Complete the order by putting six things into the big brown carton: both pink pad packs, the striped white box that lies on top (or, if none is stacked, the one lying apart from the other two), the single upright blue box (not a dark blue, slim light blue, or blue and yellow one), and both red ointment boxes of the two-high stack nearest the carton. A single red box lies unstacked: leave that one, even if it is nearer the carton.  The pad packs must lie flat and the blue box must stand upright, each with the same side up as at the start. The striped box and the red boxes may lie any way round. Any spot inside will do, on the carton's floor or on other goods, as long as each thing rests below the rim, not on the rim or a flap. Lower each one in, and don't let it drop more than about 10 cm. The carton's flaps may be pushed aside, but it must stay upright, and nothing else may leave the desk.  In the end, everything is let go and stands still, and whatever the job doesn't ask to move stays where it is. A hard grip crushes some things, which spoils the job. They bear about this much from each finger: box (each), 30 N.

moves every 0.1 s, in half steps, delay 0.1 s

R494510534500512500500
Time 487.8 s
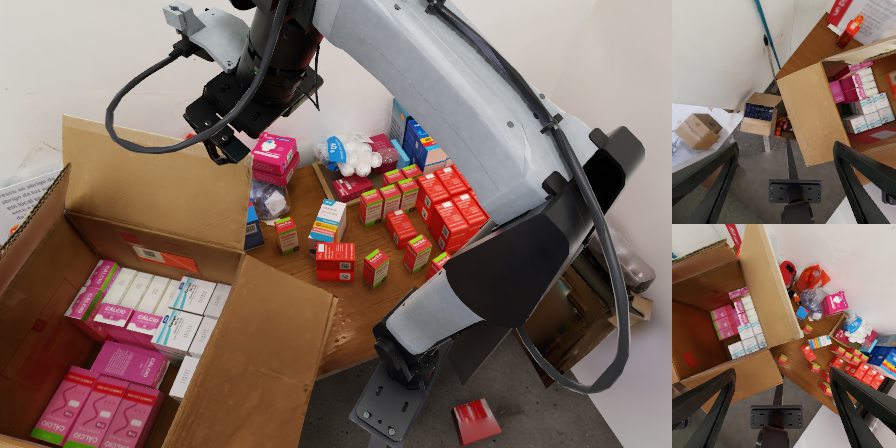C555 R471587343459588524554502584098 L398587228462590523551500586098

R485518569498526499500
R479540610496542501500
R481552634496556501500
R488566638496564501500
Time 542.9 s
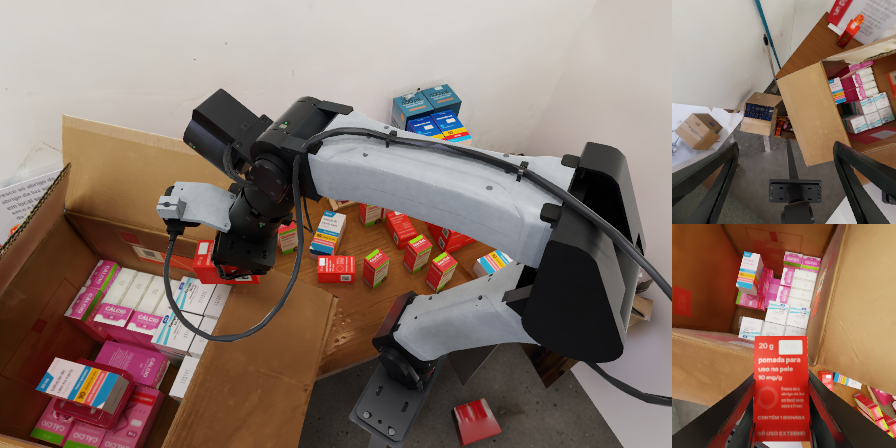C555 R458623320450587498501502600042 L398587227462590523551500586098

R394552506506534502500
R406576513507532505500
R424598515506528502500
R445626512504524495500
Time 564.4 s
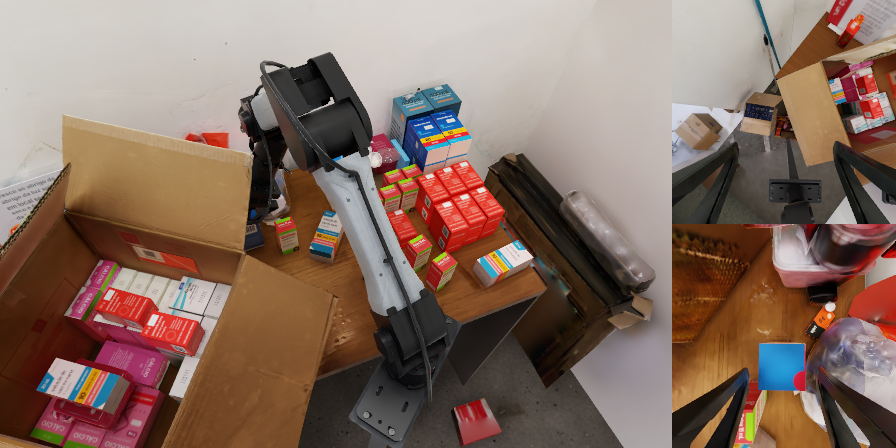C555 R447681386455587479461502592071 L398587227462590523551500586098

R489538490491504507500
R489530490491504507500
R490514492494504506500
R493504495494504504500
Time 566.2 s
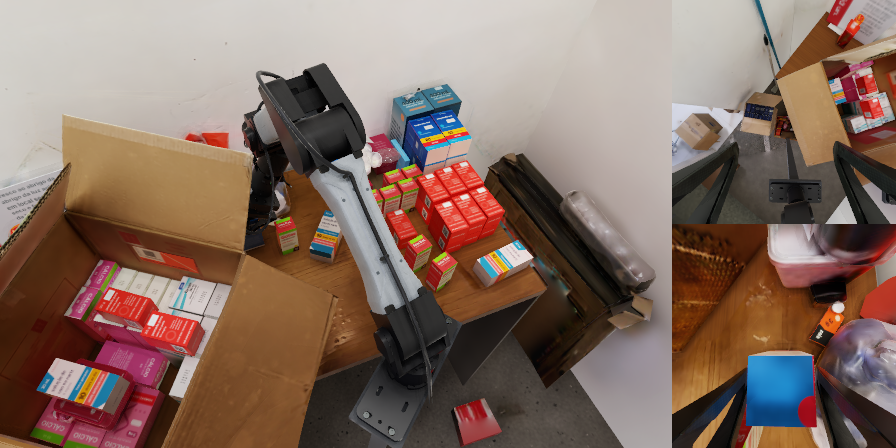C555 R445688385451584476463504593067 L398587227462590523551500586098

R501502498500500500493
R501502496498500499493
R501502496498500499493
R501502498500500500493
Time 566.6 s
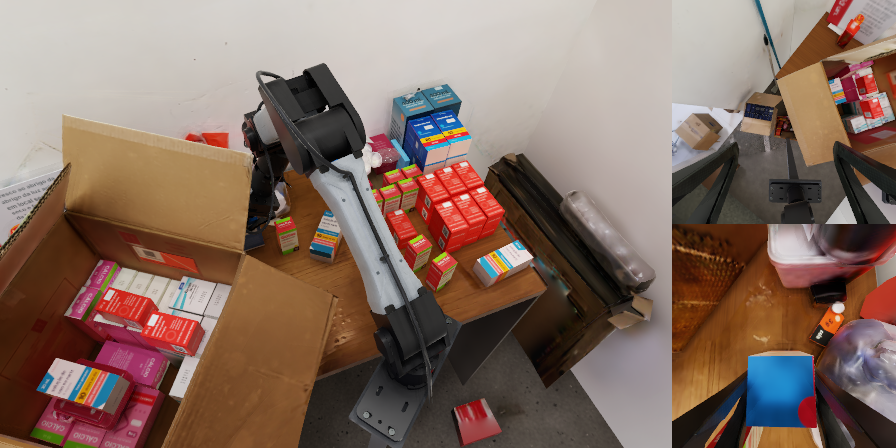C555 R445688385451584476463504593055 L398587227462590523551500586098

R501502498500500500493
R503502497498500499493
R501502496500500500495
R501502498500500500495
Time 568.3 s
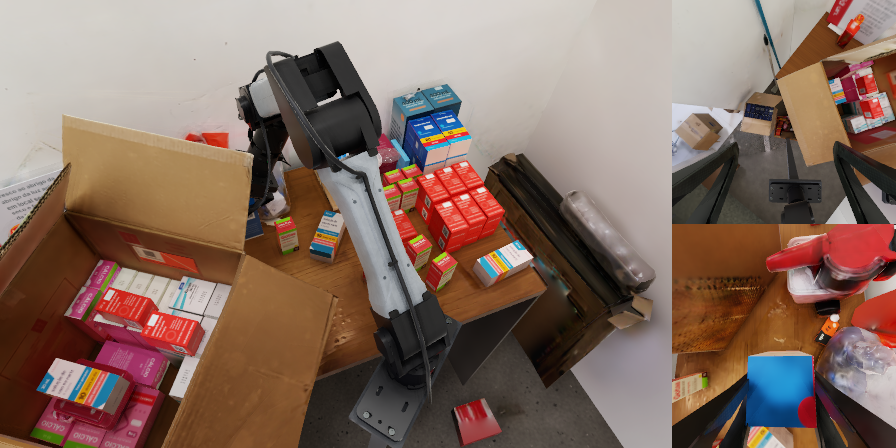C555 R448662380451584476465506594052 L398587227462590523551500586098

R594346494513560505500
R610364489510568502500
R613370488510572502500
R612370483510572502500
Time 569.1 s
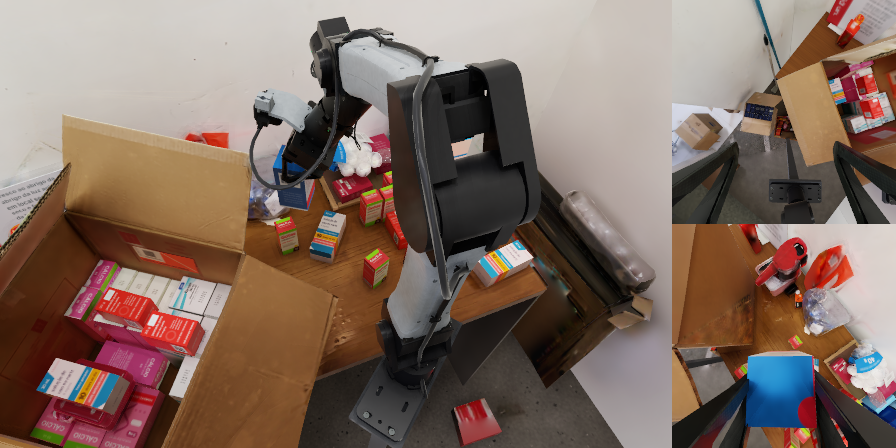C555 R480628369447584511526504596052 L398587227462590523551500586098

R575386440507580498500
R542404430506576500500
R520418428504572499500
R494440430502564501500
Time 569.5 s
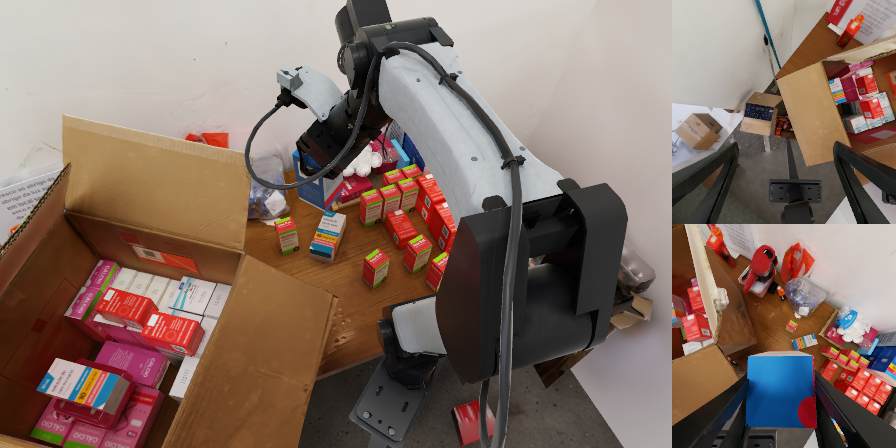C555 R489612356454584529557502582052 L398587227462590523551500586098

R484452439501562503500
R471470451501558498500
R463484461498558495500
R459480466501558496500
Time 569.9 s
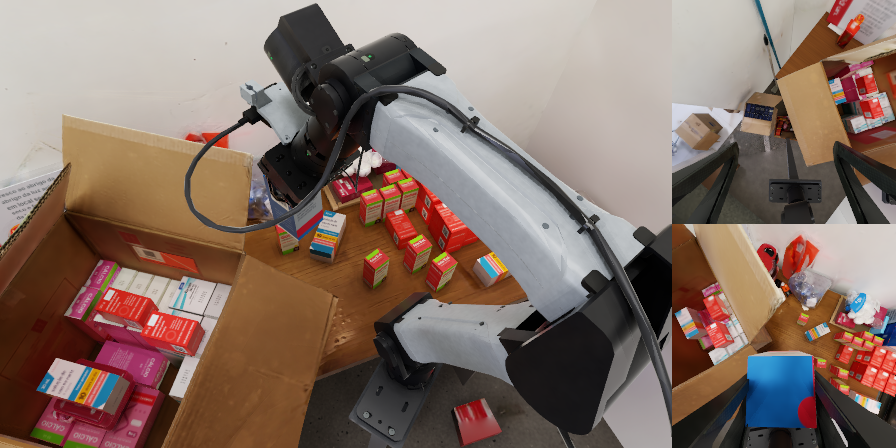C555 R479610340463588531570505571052 L398587227462590523551500586098

R453466470509558499500
R445446469517556506500
R436438470521556512500
R429440468521558514500
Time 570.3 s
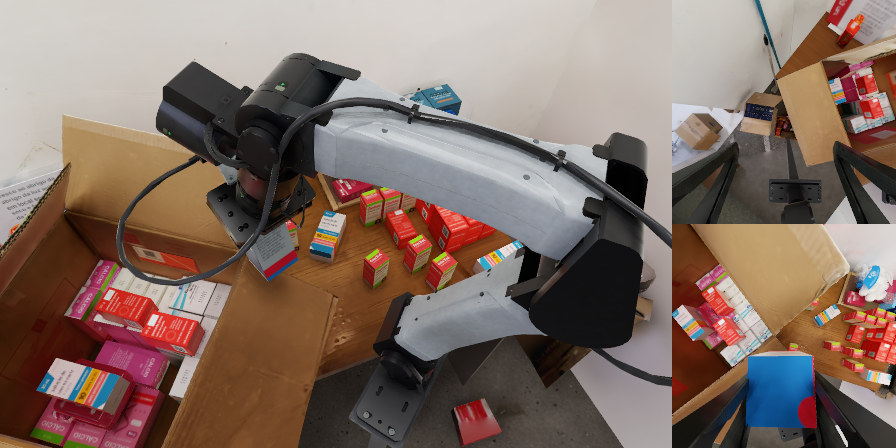C555 R469612327476592532579499561052 L398587227462590523551500586098

R419442464521560518500
R404460476522568521500
R394478487522576523500
R400514523524584522500
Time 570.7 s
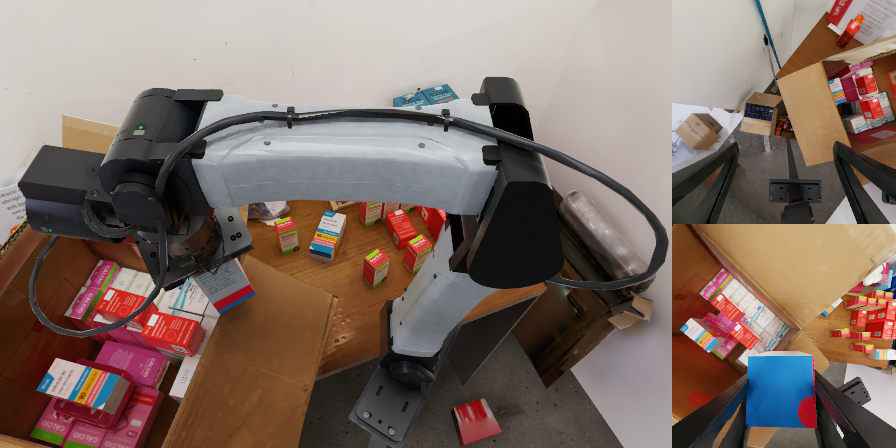C555 R454613316488591540591494541052 L398587227462590523551500586098

R409538552526588522500
R424550579526584522500
R430556587525578524500
R450560580521564518500
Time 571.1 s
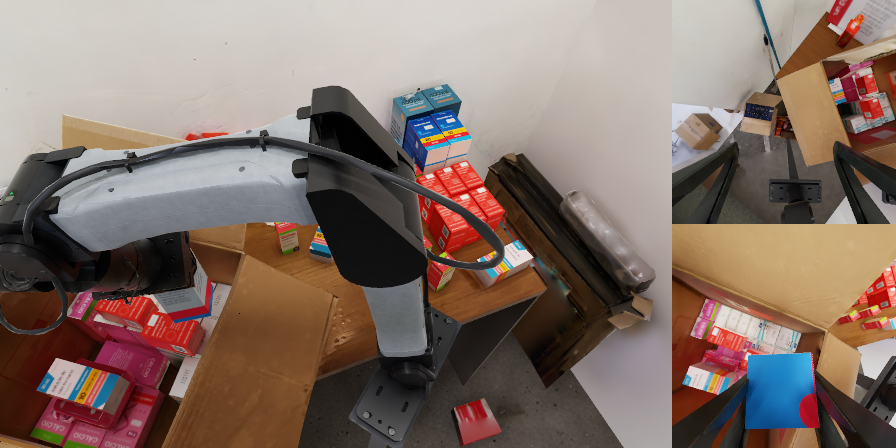C555 R442628322507588547600491503052 L398587227462590523551500586098

R455540571523550519500
R462514558522536521500
R466506552521526518500
R468510542519518518500
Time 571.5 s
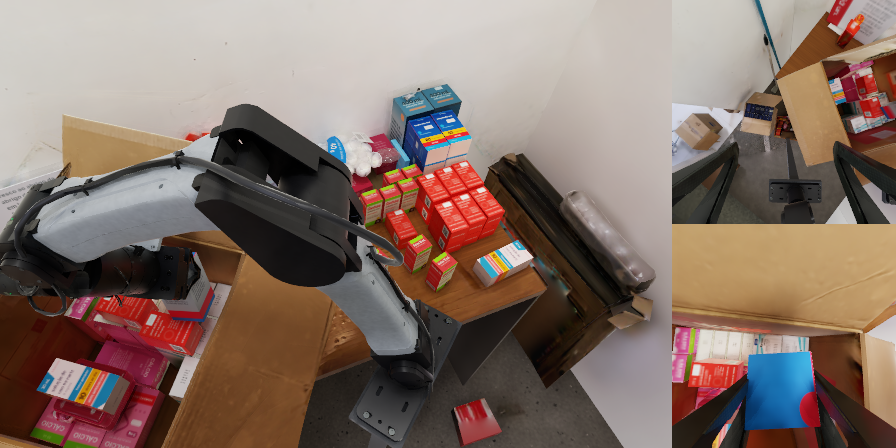C555 R439639328515586549598493483052 L398587227462590523551500586098

R472522537516514514500
R480534527512510509500
R494538523511508504500
R499538521510506502500
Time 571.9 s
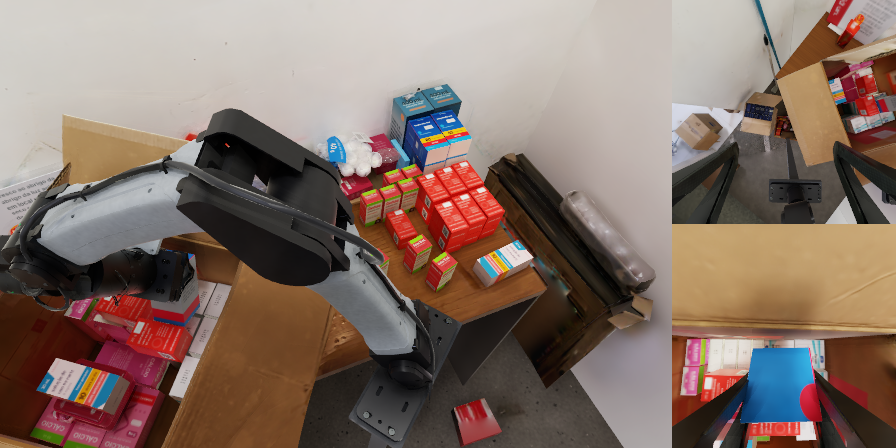C555 R436646330513585550598498478051 L398587227462590523551500586098

R499522521510506502500
R495500519509504505500
R495498519509504503500
R495498519509504503500
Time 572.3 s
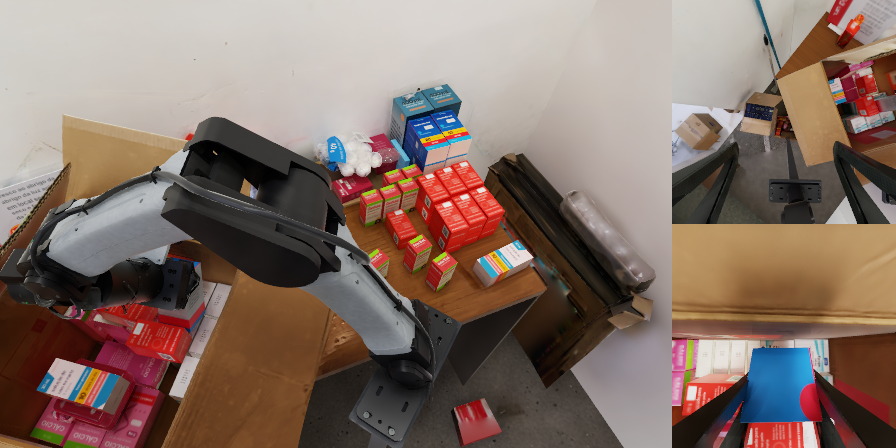C555 R436649330514585551598498478052 L398587227462590523551500586098

R496498518509504503500
R496498518509504503500
R495498519509504503500
R498498518508504503500
R498498516508504503500
R500498517508504503500
R500498517508504503500
R500498517508504503500
R500498517508504503500
R498498516508504503500
R499498515506504502500
R500498517506504502500
R498498516506504502500
R500492513506504502500
R500488511506504502500
R500484511513502500500
R500482511519502501500
R497482514526500499500
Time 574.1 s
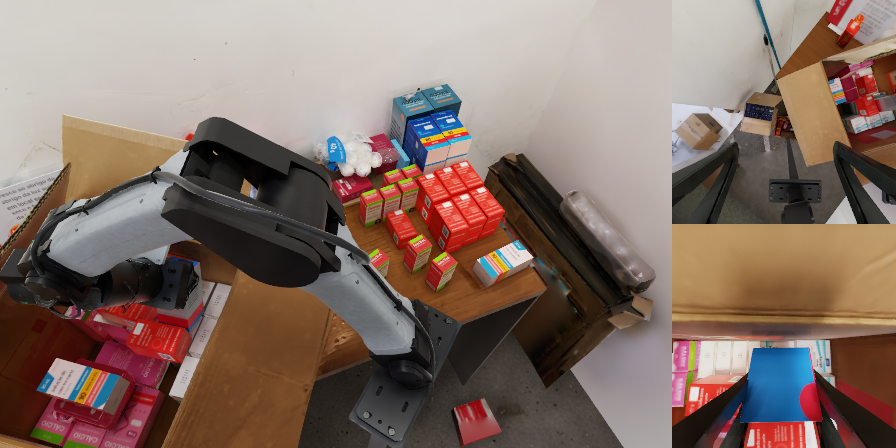C555 R436649331513584552597499477052 L398587227462590523551500586098

R496480518533500497500
R496480522537498497500
R497480526540498495500
R497480526541498494500
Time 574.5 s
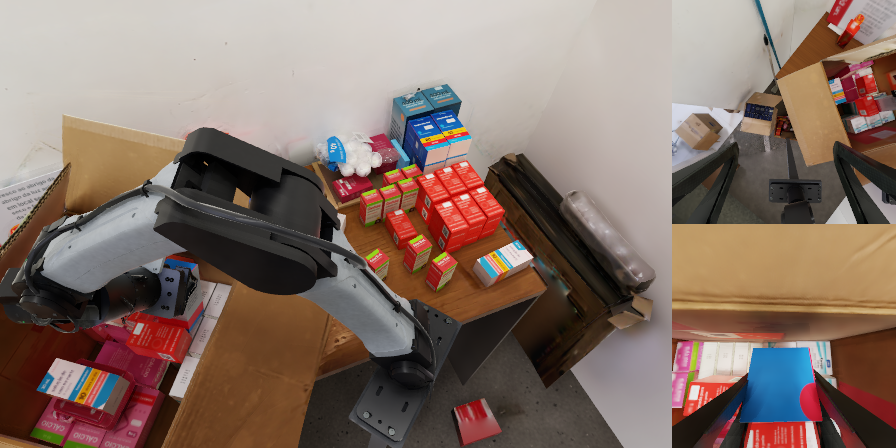C555 R435649329513578561598500479051 L398587227462590523551500586098

R499480527541498494500
R498480529541498494500
R498480529541498494500
R496480528540498495500
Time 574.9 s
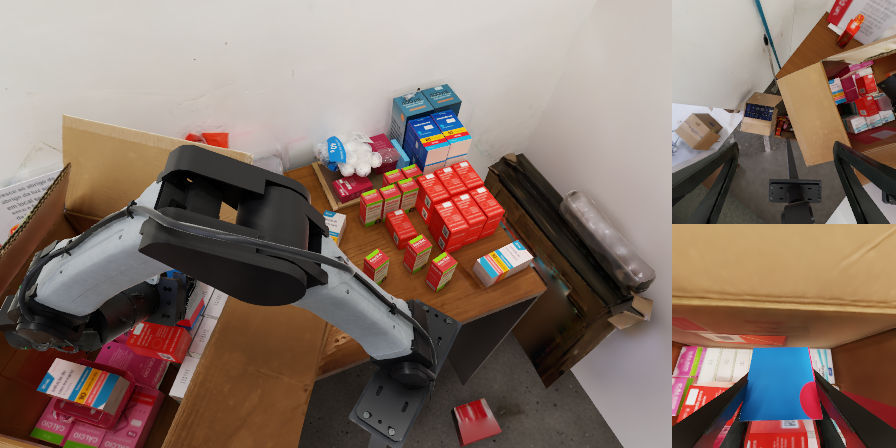C555 R435648330514570570598500481052 L398587227462590523551500586098

R495480526538498495500
R494482523534498495500
R492482521529498498500
R491482518520498499500
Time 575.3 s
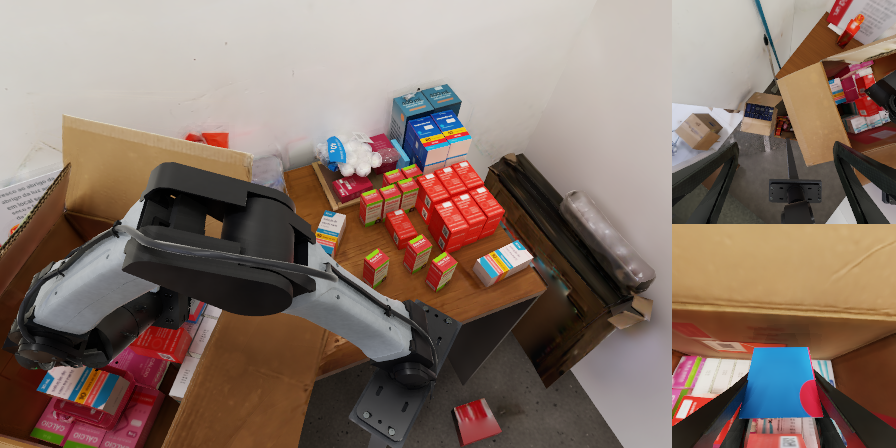C555 R436648332515557581598499482052 L398587227462590523551500586098

R491482514513498500500
R491482512510498502500
R491482512510498502500
R491482512510498502500
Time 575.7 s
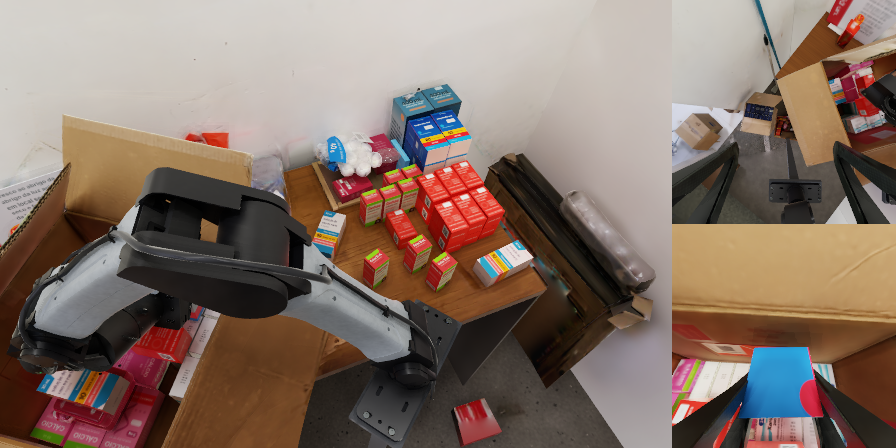C555 R436648332515556582598499482051 L398587227462590523551500586098

R491482512508498501500
R490482509508500503500
R491482507505500504500
R491484507504500506500
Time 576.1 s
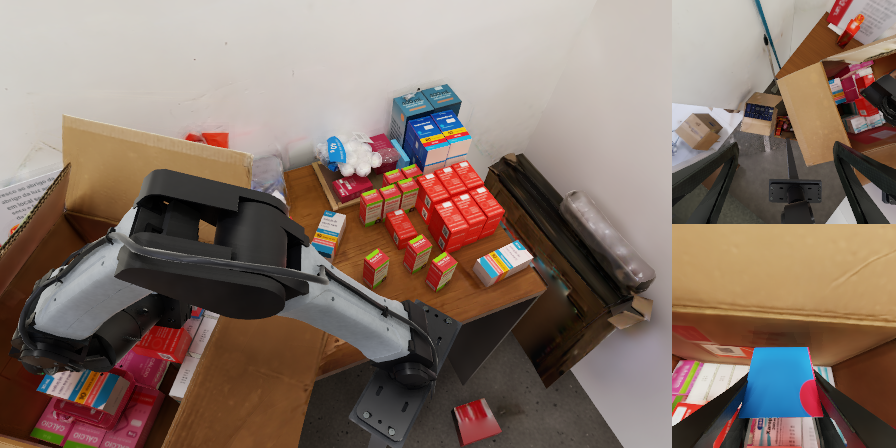C555 R436647333515553583599498483052 L398587227462590523551500586098

R492488505
R495490502
R496492501
R498494499
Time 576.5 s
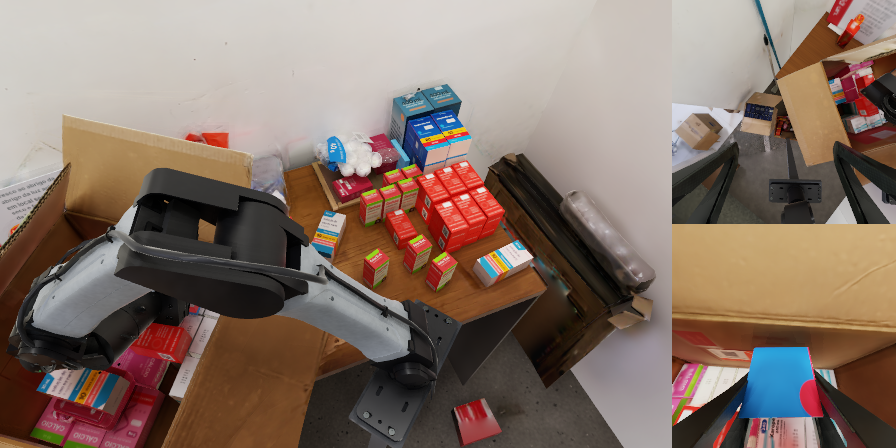C555 R435647333515552584599499483051 L398587227462590523551500586098

R498494499
R498494499
R498494499
R498496499
R498496499
R498496499
R498494499
R498496499
R498496499
R497496501504498501500
R497496503509496499500
R498496506511494498500
R500500506514492497500
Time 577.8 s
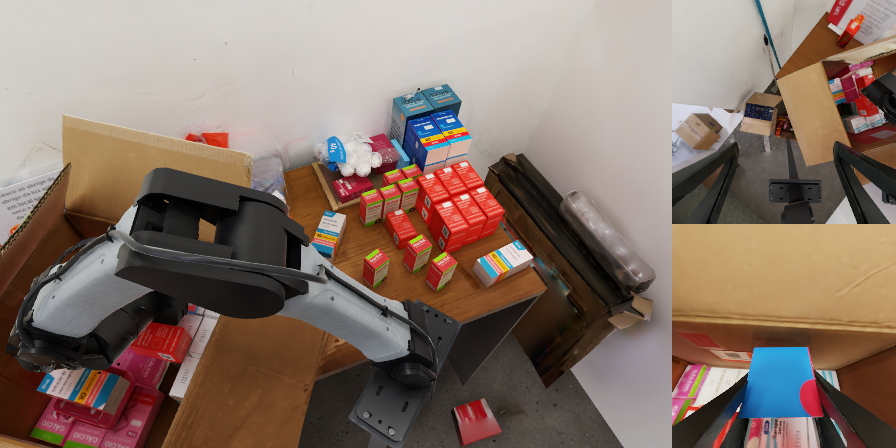C555 R434646334514551585599501483051 L398587227462590523551500586098

R503506503513494494500
R510512502512494490500
R515520501509496488500
R517528500504496489500
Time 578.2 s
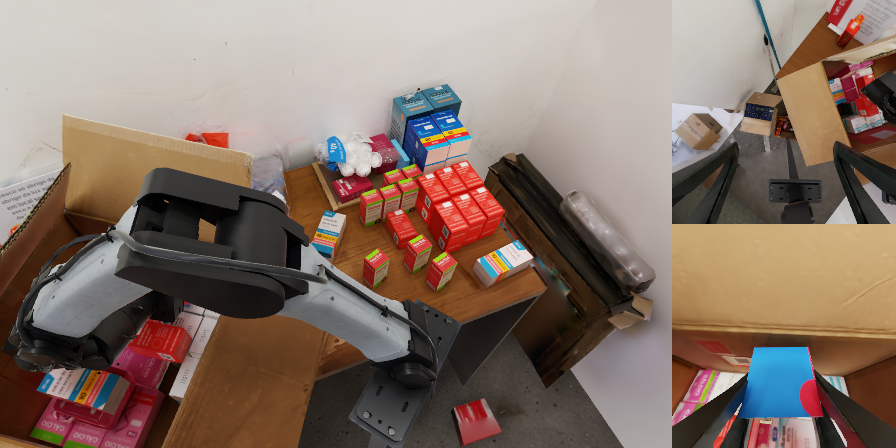C555 R432644335511546588599505485051 L398587227462590523551500586098

R518530498502496488500
R518528498503496486500
R516522497503498486500
R516522497501498485500
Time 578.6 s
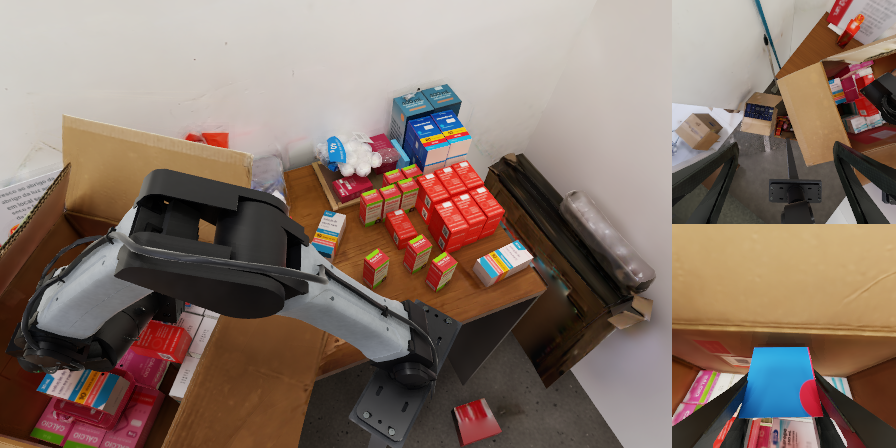C555 R432645335510546588599507485052 L398587227462590523551500586098

R516522497501498485500
R516522497501498485500
R516522497501498485500
R513520498500498487500
R510518497501498492500
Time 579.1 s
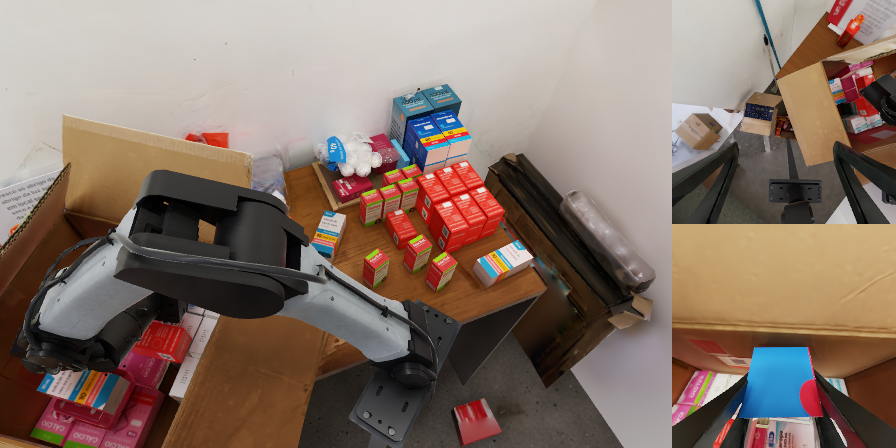C555 R434646335511545588599504485052 L398587227462590523551500586098

R505512498500498494500
R501506498
hold
hold
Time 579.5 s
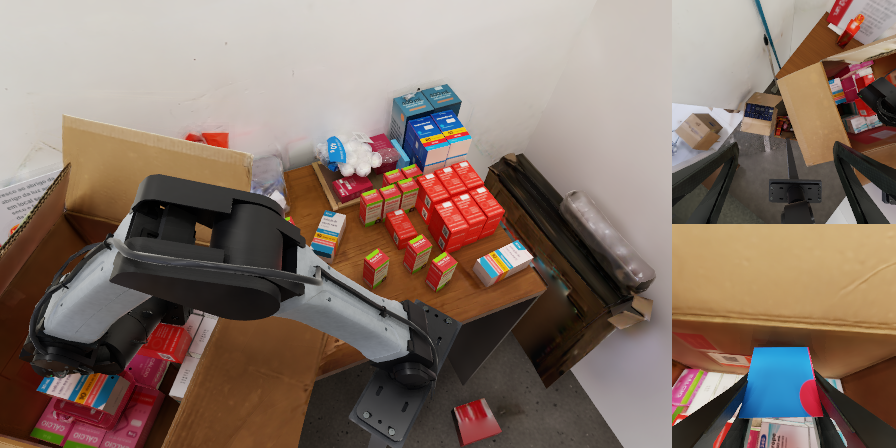C555 R435648335512545589599501486052 L398587227462590523551500586098

hold
R494498498499500502523
R491494497499500504523
R491496497497502503512
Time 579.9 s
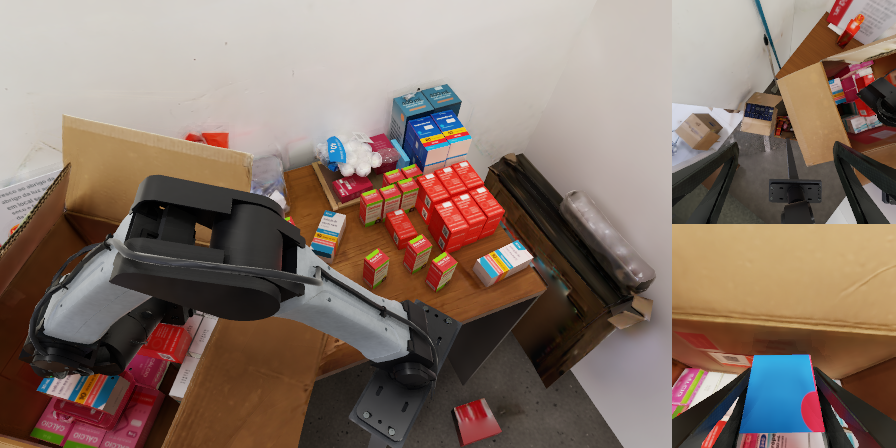C555 R435647335512544589599500487067 L398587227462590523551500586098

R491496497496502505500
R490498498496502505500
R488498498495502507500
R485478484489502507500
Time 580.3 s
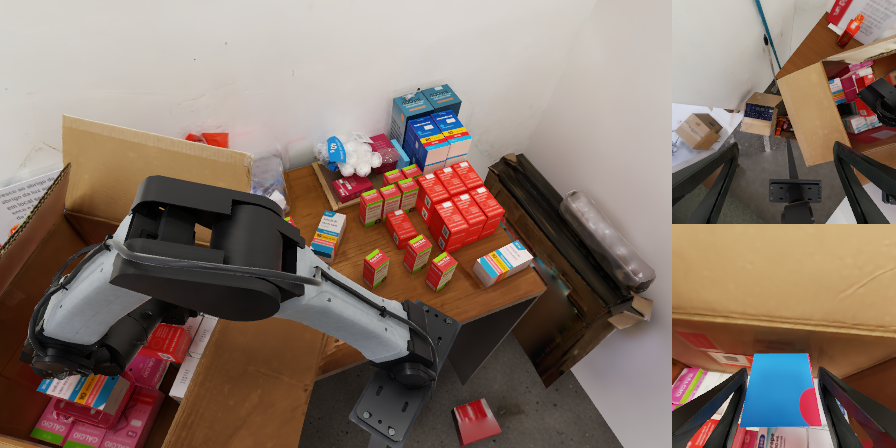C555 R435647335512544589599500487074 L398587227462590523551500586098

R481460472481502506500
R478454454471500509500
R479456441464502512500
R477464428457502514500
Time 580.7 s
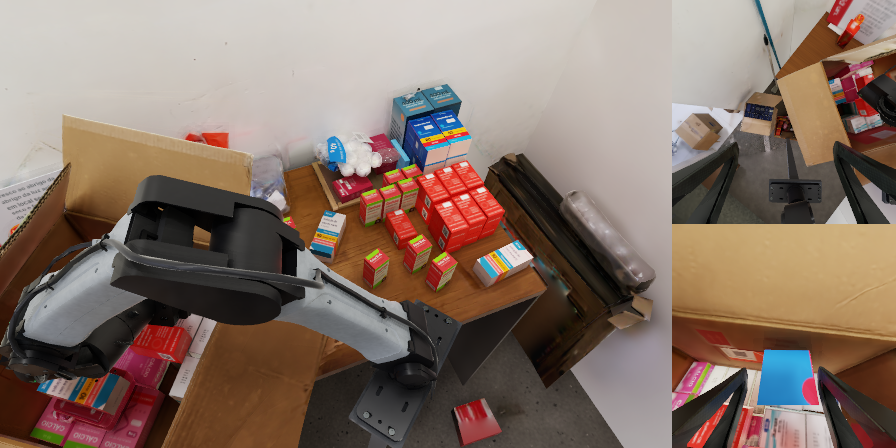C555 R433643332513548587599496488074 L398587227462590523551500586098

R472470418451502518500
R473480411447502517500
R476486408446500514500
R478488407444500514500
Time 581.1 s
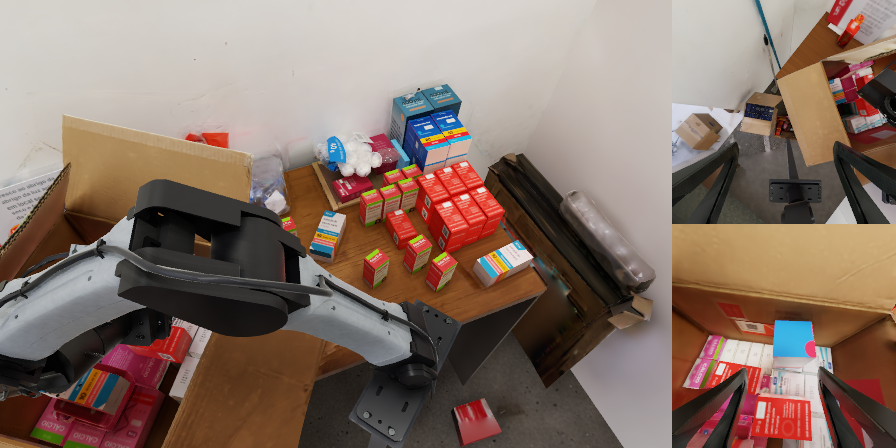C555 R429642321510564576599497489074 L398587227462590523551500586098

R481490406445500512500
R482500415447500511500
R482510421449500511500
R487528436454500509500
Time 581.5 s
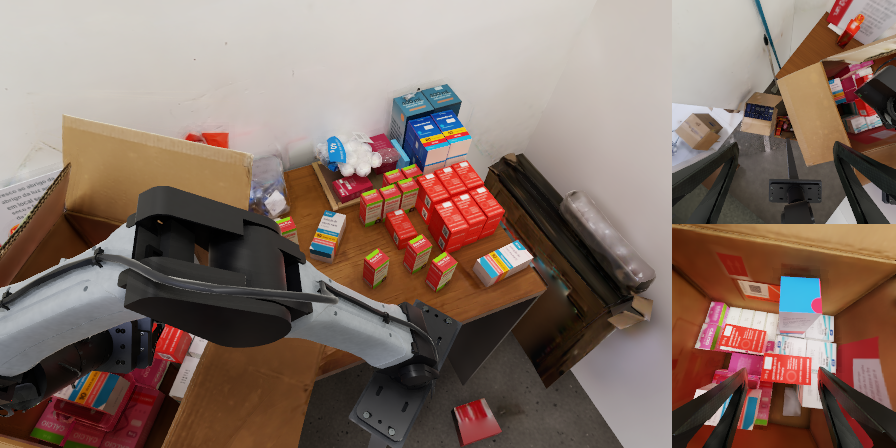C555 R426644309508579561600497491074 L398587227462590523551500586098

R491538443457500508500
R499536455463498503500
R509532463468498499500
R508514473477500500500
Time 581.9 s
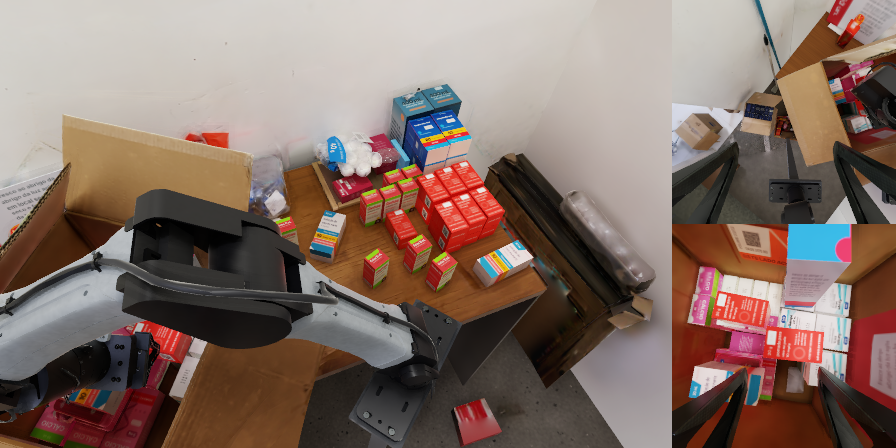C555 R424651303505588548600499492074 L398587227462590523551500586098

R505502481482502502500
R503496486487502502500
R503494491489502502500
R502494490489502502500
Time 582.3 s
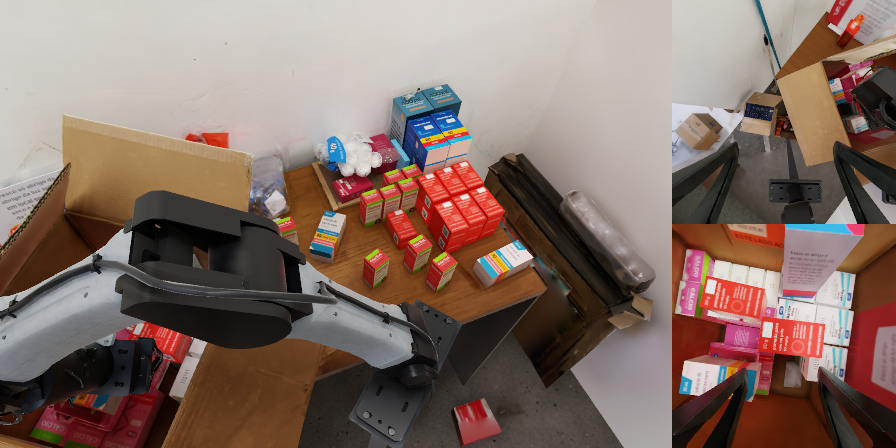C555 R424652301505589544600498493074 L398587227462590523551500586098

R502494490490502505500
R501494492490502503500
R502490494494500504500
R497486497
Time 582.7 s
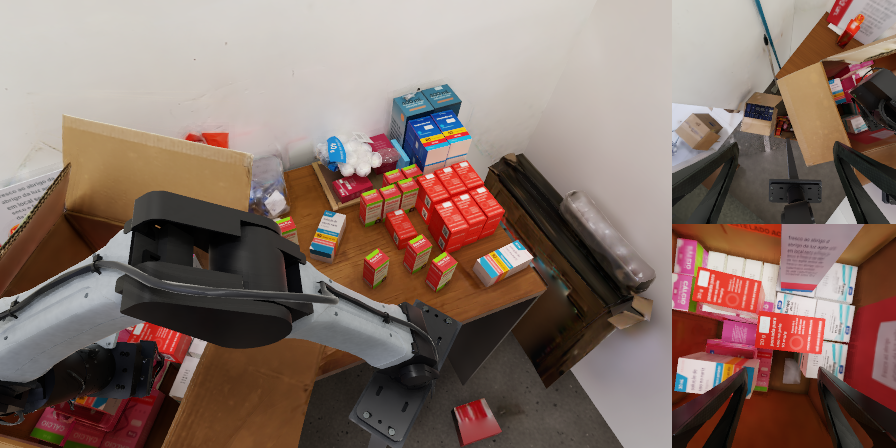C555 R425653300506591541600497493074 L398587227462590523551500586098

R498488499
R499496502
hold
hold
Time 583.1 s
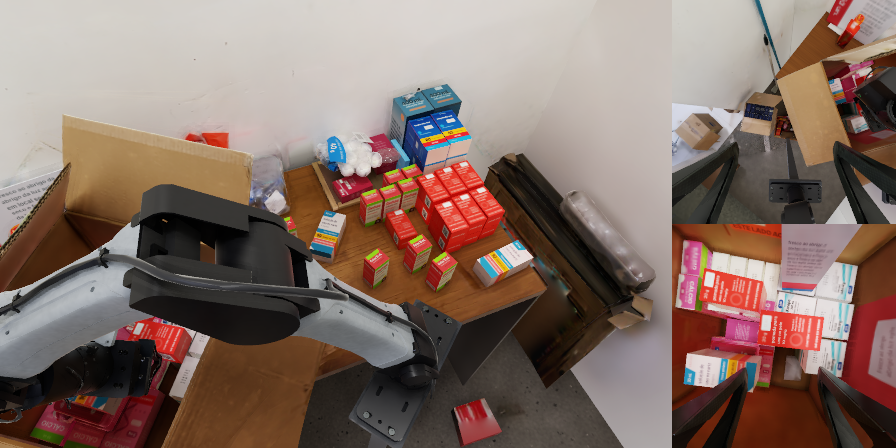C555 R425652299504592540600499493074 L398587227462590523551500586098

hold
hold
R502522501501506498495
R502544501501512498495
R504562501501518498493
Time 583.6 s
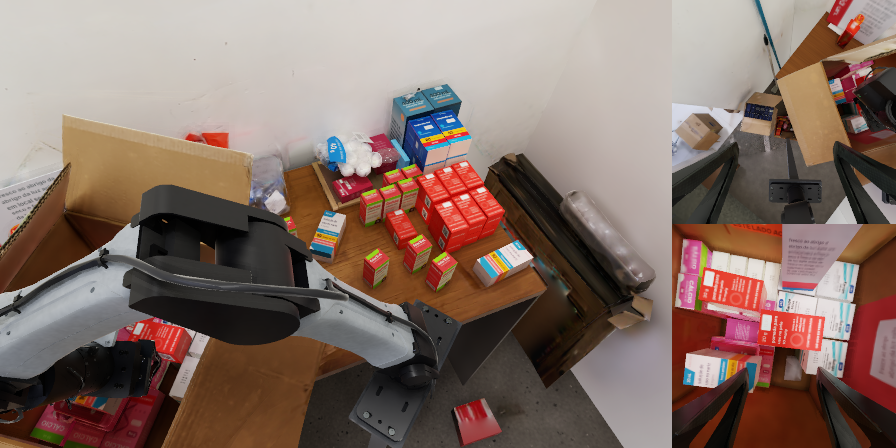C555 R424652299503592540600500493070 L398587227462590523551500586098

R509578503501520496493
R514580507503518491493
R519574513504514489493
R517556519505512491493
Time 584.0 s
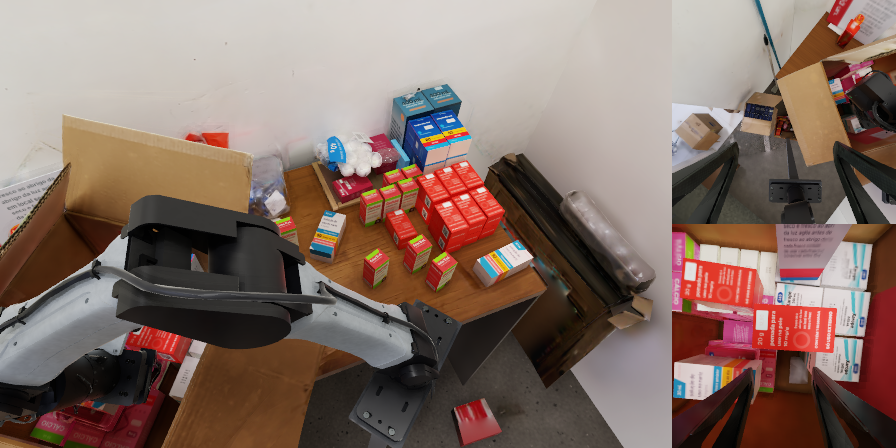C555 R424659299504592540599502487060 L398587227462590523551500586098

R516546525507508492493
R517538530510508491493
R517532534510506491493
R517528536512504491493
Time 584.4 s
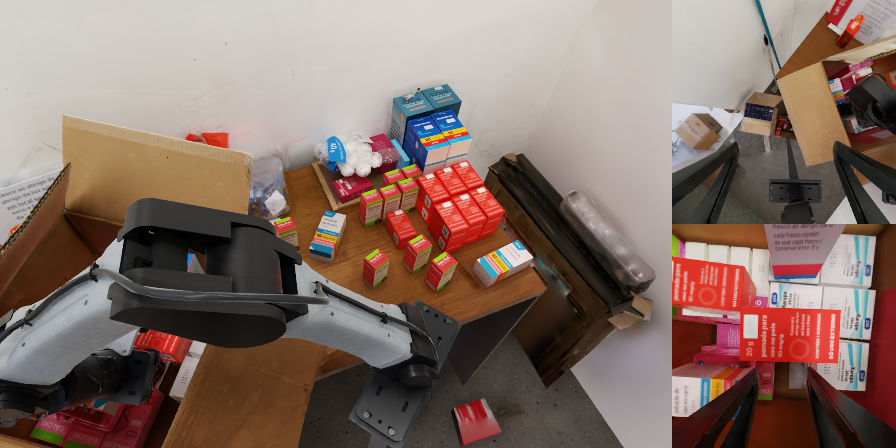C555 R425662301505591540599501484048 L398587227462590523551500586098

R516528538514504490493
R515522535513504492495
R513520535513502492500
R512520530512502491500
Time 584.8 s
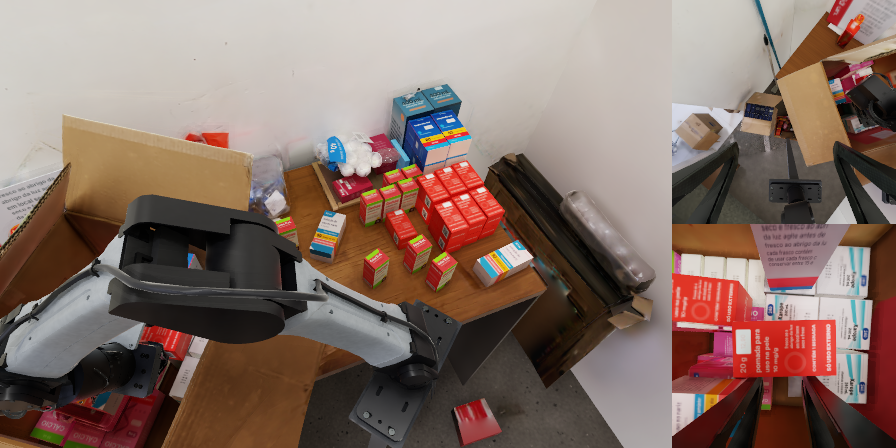C555 R427663304507590543598501483041 L398587227462590523551500586098

R508518524511502493500
R506518519508500495500
R506518517508500495500
R507518515506500494500
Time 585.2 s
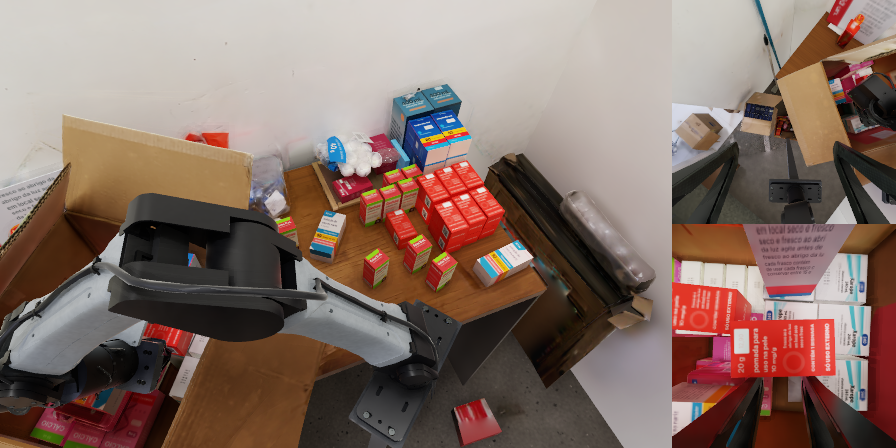C555 R427663305507589544598501483041 L398587227462590523551500586098

R507516515506502494500
R506518513506502494500
R504516508504500495500
R501510504
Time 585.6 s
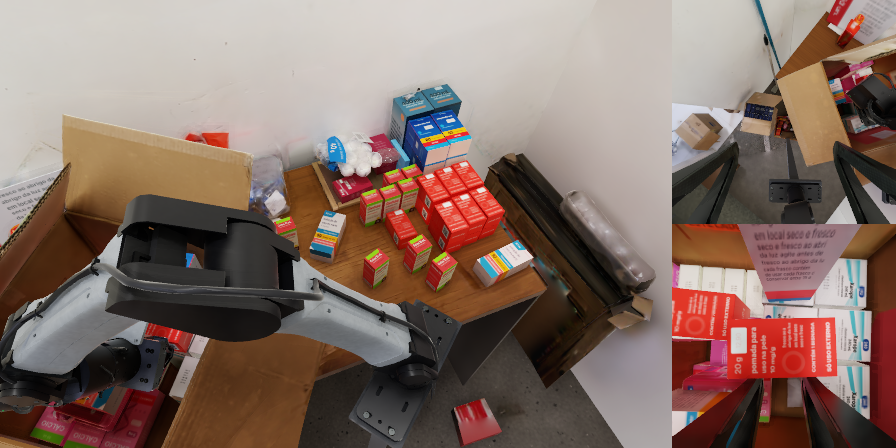C555 R428664307509588546598499482041 L398587227462590523551500586098

hold
hold
hold
hold
R494492483493498502521
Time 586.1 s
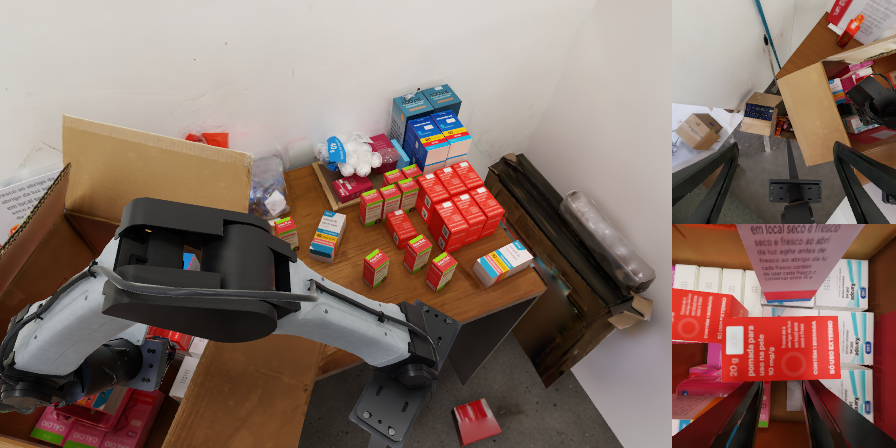C555 R428665307509588547598499482041 L398587227462590523551500586098

R489482466487496502521
R487460459482490502511
R485440454479488505500
R485408458480482508500
